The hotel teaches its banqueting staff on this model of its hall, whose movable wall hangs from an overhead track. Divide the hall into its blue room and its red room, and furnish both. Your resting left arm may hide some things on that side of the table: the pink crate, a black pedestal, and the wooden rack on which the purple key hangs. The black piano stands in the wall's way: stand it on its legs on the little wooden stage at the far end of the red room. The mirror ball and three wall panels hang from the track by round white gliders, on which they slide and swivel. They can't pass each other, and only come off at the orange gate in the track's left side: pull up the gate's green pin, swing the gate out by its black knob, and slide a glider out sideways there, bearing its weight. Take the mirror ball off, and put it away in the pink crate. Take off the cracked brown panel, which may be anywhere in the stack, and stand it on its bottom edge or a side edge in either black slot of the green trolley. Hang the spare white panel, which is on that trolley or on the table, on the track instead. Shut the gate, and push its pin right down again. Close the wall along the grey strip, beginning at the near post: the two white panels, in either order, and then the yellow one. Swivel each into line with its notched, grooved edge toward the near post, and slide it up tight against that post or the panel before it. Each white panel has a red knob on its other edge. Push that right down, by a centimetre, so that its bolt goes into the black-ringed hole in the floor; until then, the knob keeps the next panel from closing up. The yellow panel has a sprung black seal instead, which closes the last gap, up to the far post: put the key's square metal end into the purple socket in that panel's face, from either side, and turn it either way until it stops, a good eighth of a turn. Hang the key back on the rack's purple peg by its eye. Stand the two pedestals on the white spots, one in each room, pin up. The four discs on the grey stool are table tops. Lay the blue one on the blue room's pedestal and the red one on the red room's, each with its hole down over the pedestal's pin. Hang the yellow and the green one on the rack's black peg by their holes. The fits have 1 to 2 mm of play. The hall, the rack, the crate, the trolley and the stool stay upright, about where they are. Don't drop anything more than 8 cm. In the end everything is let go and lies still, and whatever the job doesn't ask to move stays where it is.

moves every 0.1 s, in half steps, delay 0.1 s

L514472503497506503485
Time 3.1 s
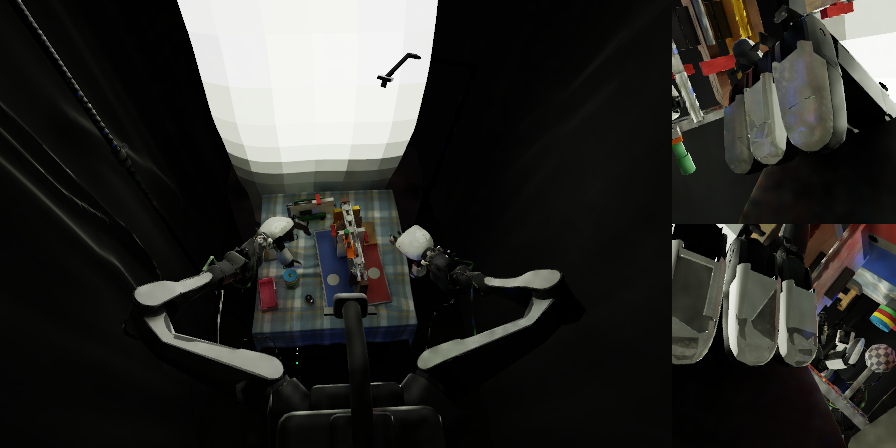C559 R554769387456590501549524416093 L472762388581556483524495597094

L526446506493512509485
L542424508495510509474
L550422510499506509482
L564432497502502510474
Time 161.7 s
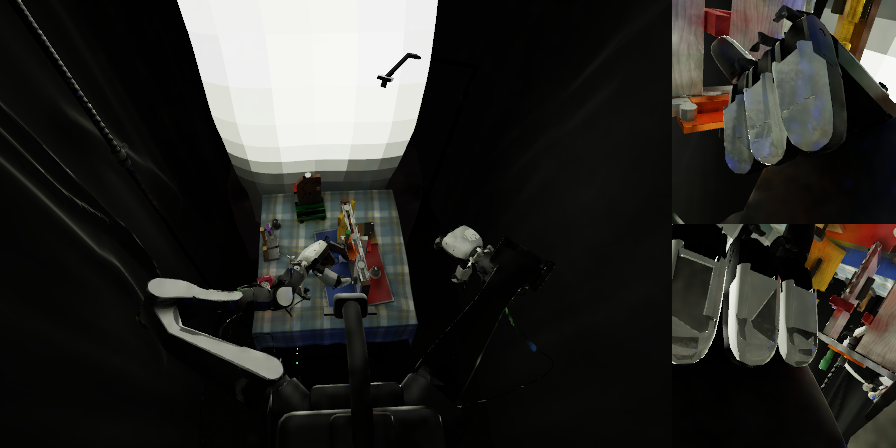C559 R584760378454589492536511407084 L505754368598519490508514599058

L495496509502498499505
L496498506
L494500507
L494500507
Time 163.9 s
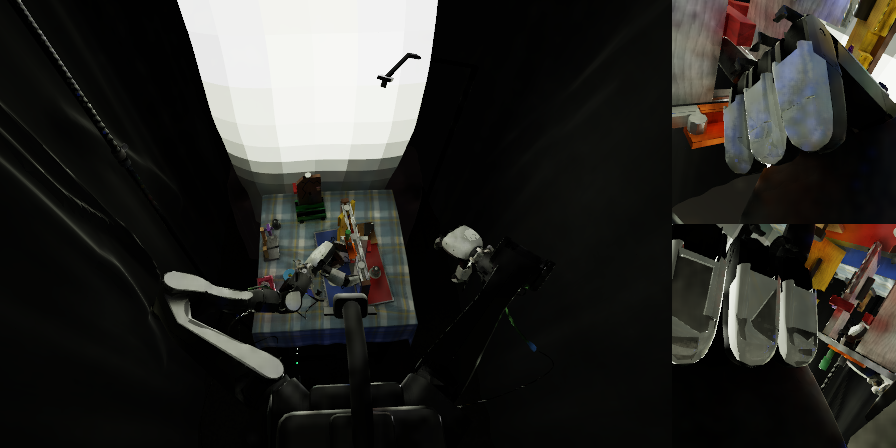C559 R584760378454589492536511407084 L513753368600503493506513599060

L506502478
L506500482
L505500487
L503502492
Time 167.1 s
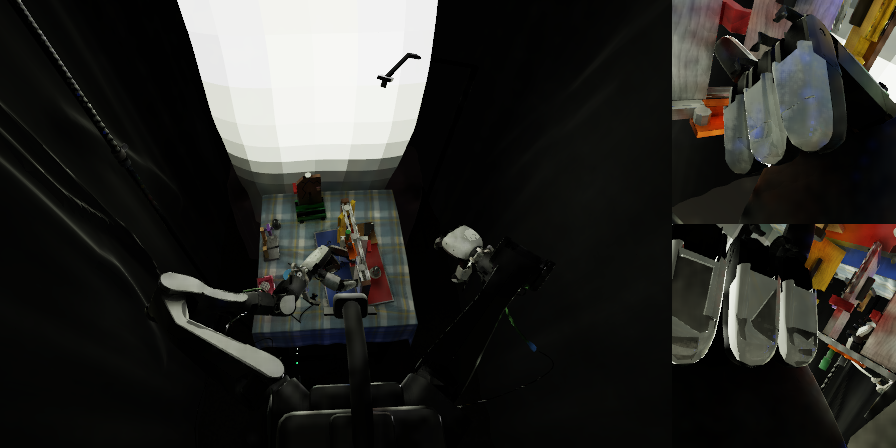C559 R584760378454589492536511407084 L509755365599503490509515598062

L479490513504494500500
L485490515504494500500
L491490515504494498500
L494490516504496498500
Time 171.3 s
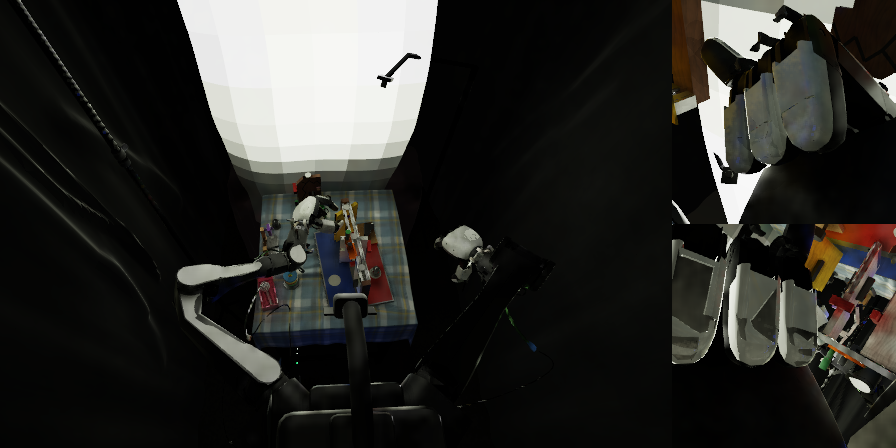C559 R584760378454589492536511407084 L499753413594520526473500596037

L472502479498500501500
L470504459498506505500
L472504443497514508500
L486504430498524512500
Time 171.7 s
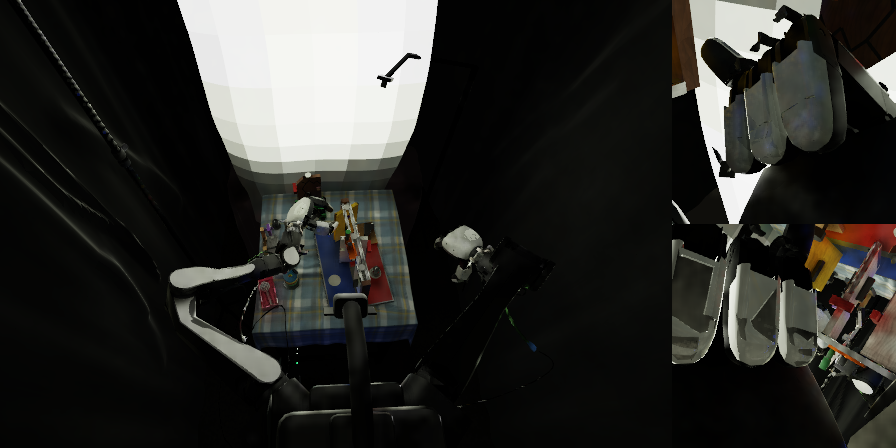C559 R584760378454589492536511407084 L495752408595521522477499597037

L499502429498530516500
L503502449498522512500
L501500456499518507500
L502500458499516507500
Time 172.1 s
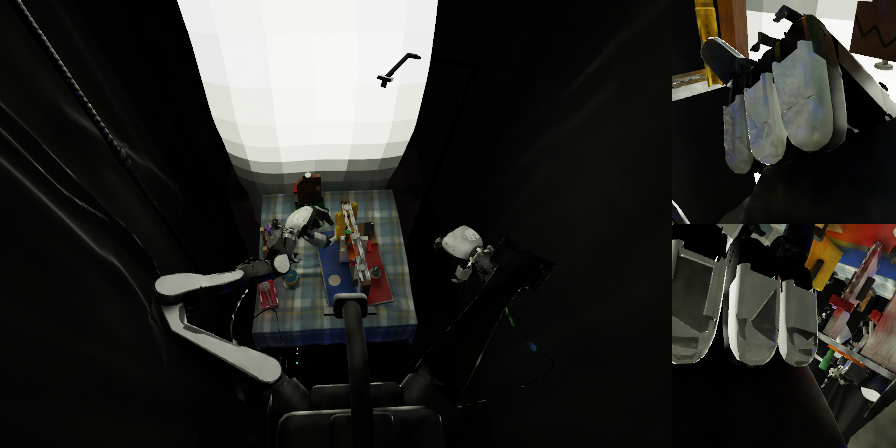C559 R584760378454589492536511407084 L495752398596528508492498600037

L502502458498516510500
L502502464499514507500
L503500475500510504500
L500500480499508503500
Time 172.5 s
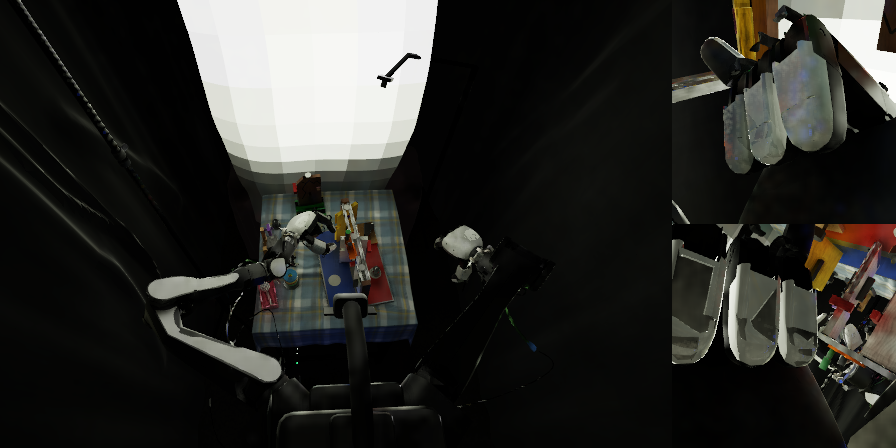C559 R584760378454589492536511407084 L495752392594533499502499600037

L500498480499508503500
L500498480500508504500
L503498481500508504500
L503498481499508503500
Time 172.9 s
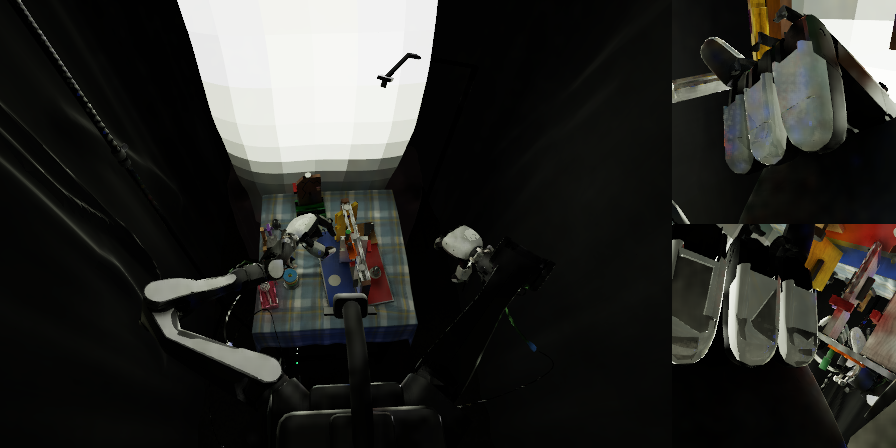C559 R584760378454589492536511407084 L495753389593535494507499600037

L504500483499508503500
L502498488
L502498495
L501498497
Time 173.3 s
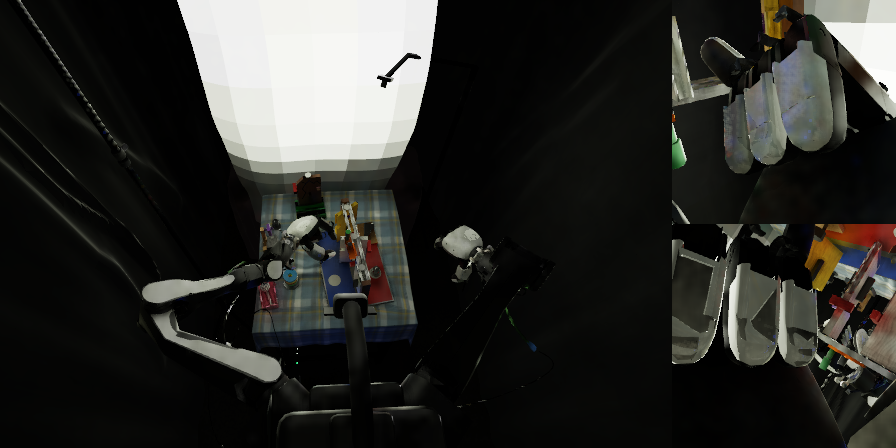C559 R584760378454589492536511407084 L495753387592537490510500599037

hold
hold
L510502504498500490500
L518504512497500477500
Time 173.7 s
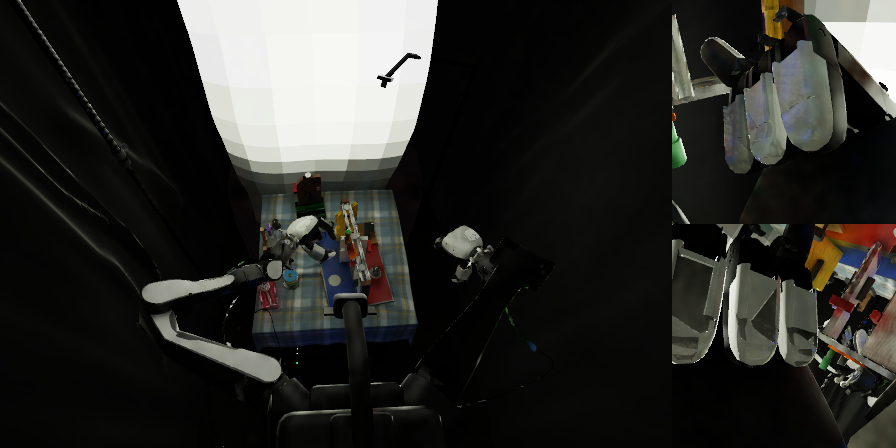C559 R584760378454589492536511407084 L496752386593535490511500599037

L525510518497500473500
L528516516496500474500
L538514508498500486500
L542512497
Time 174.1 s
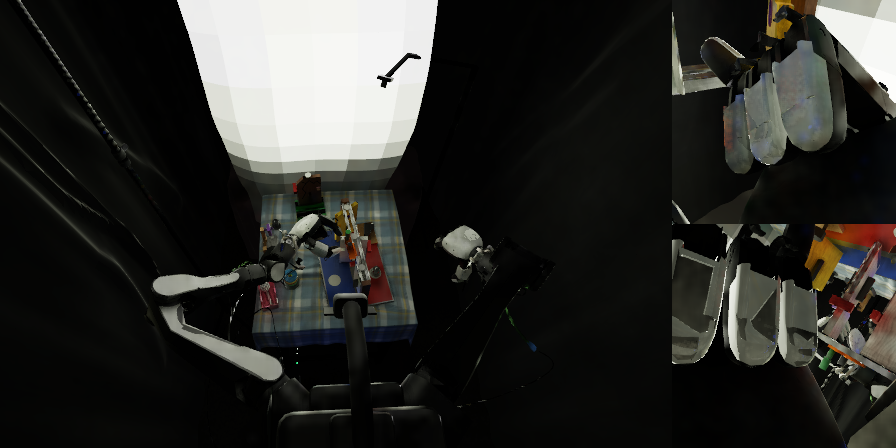C559 R584760378454589492536511407084 L500752389598518490510499599037

L530506479500496504507
L513502469500490511507
L506500456500488511510
L500498454499488509509
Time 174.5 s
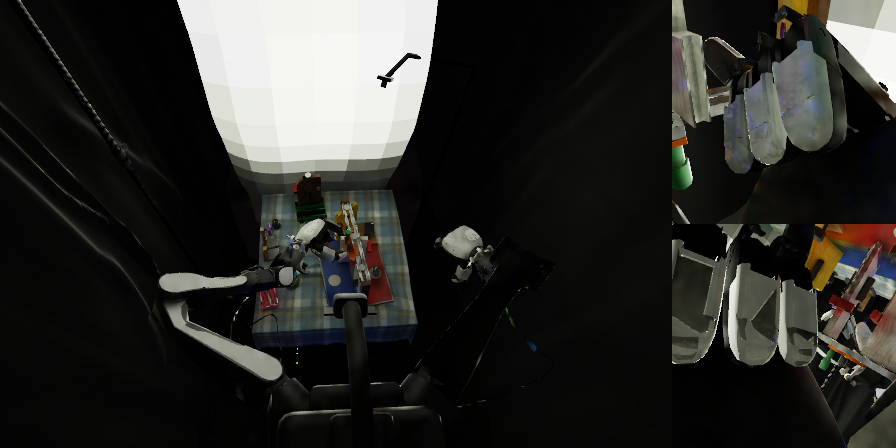C559 R584760378454589492536511407084 L504755386597524495505500600038

L500498452500494504518
L502500454501502502516
L504504457500502500517
L507504460498502501513
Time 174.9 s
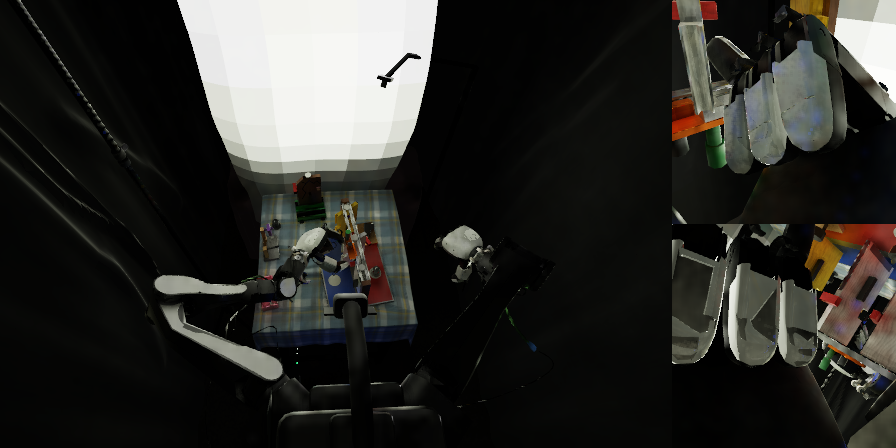C559 R584760378454589492536511407084 L504754379596527499501499600050

L517502463498502501509
L527502465498502501506
L504502488499500498505
L479500507
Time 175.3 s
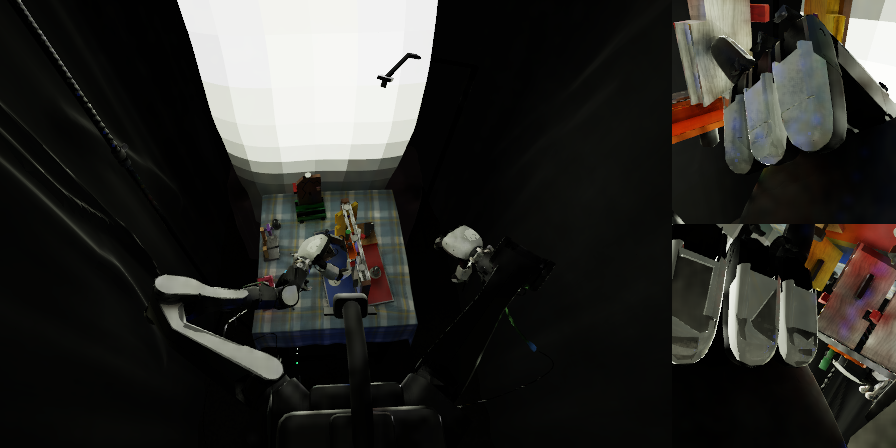C559 R584760378454589492536511407084 L506754374596527499501499600057

L474500530500490500494
L477500549502476504494
L493494555503472501484
L506490552501472497485
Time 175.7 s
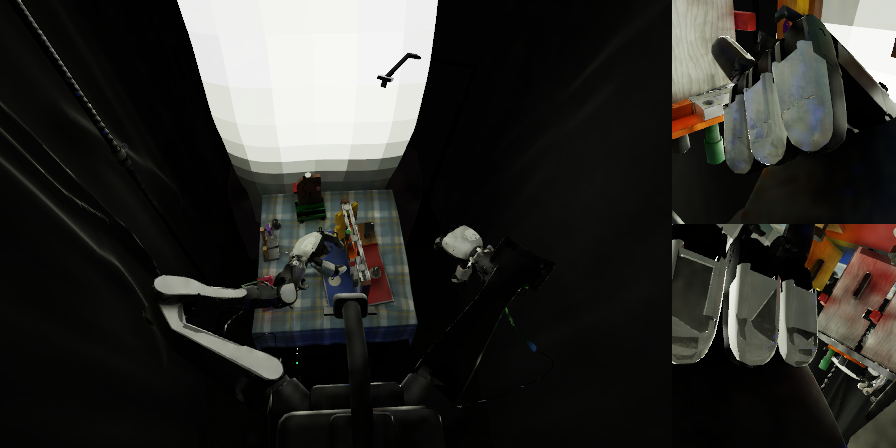C559 R584760378454589492536511407084 L501755379596528508492500600055

L519492540501480497489
L527494528501486497500
L532496515
L531498507
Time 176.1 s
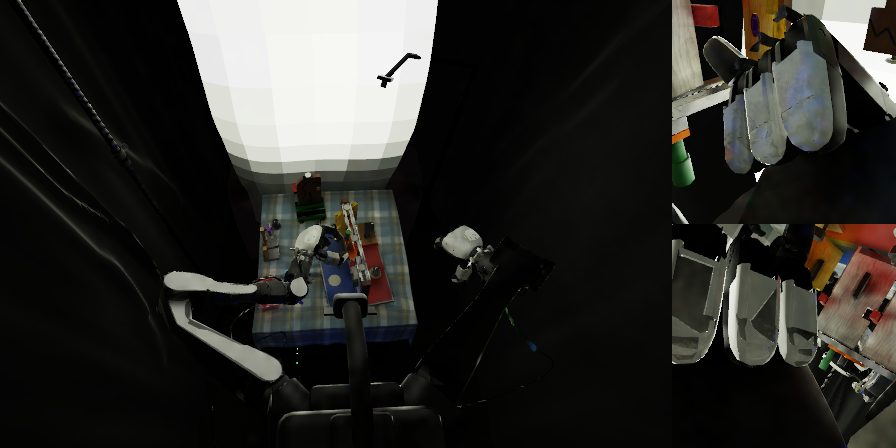C559 R584760378454589492536511407084 L503754386594528521479500598042

L523498503
L514500503
L494502496
L477504492
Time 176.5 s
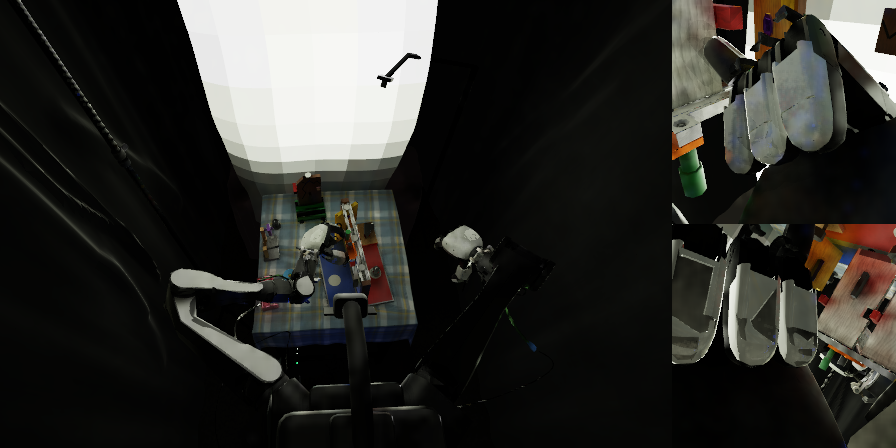C559 R584760378454589492536511407084 L507754387594527521479500598042

L476502499497508499505
L478500509493512499505
L481500517492518497511
L477500523492520497510
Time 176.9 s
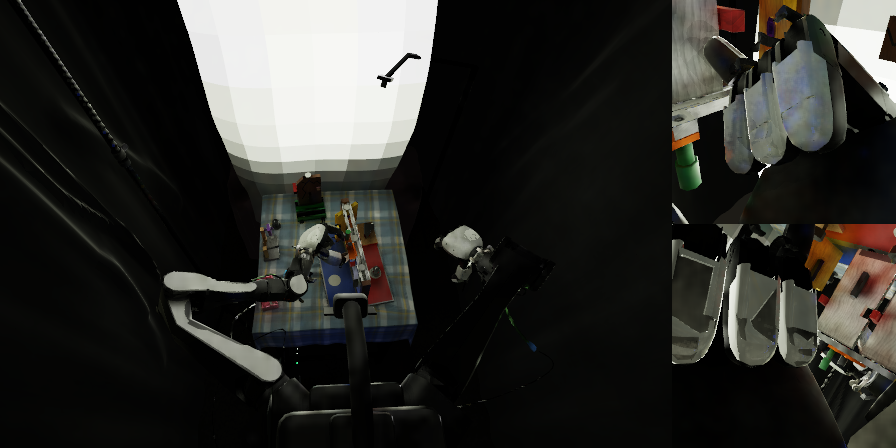C559 R584760378454589492536511407084 L505754386596525513486504599043

L477500523493514499509
L479500522493512499514
L484498518492516497513
L485500515492516497510
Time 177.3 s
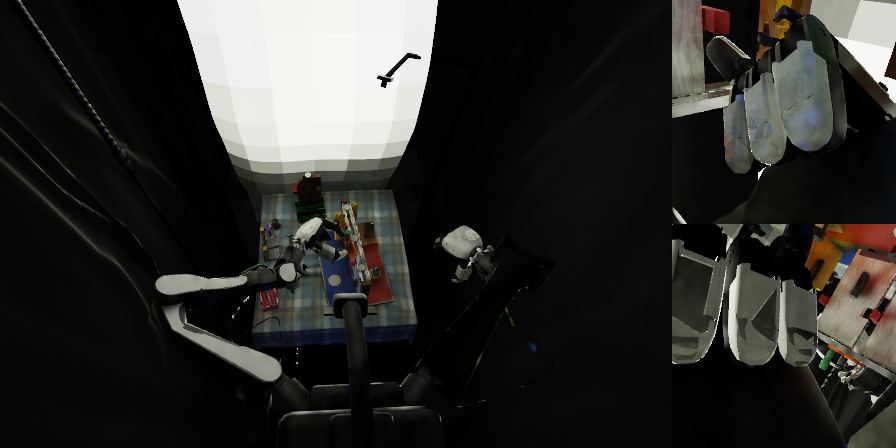C559 R584760378454589492536511407084 L503753389598522498500510599053

L484502518495512498510
L485502517496510500509
L489502511496506502507
L494500507498500501505
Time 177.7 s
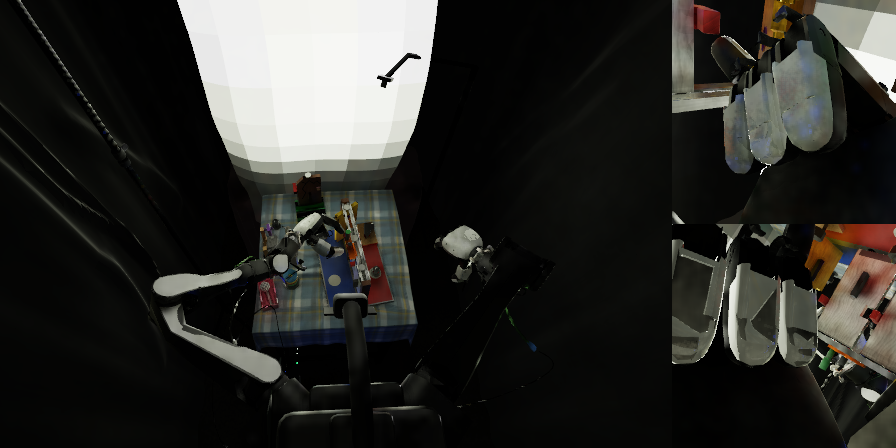C559 R584760378454589492536511407084 L501753391597520490507514599058

L497500503500500500505
hold
hold
hold
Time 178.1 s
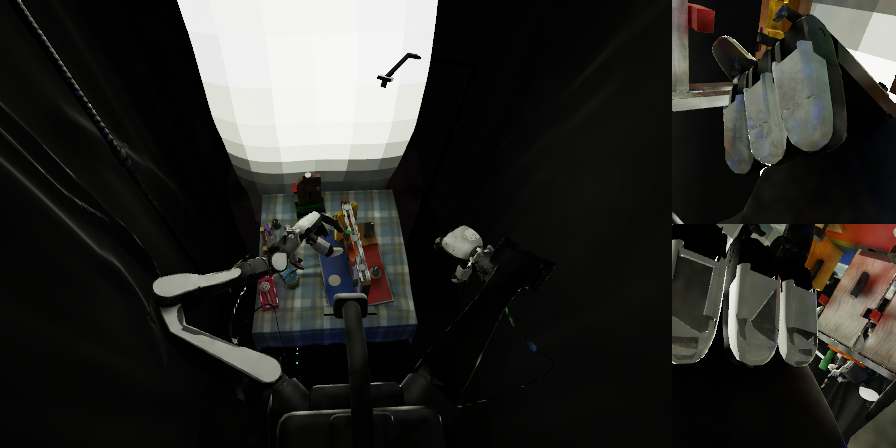C559 R584760378454589492536511407084 L500753391597520490508514599059

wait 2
L517502495
L533502491
L538498488
L540496487
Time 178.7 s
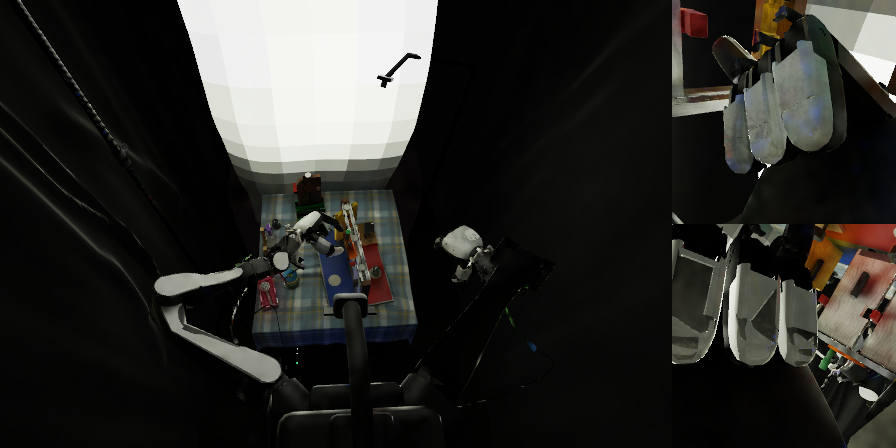C559 R584760378454589492536511407084 L501754392597522492505514599060

L536496492
L531496496
L528498488
L522500480
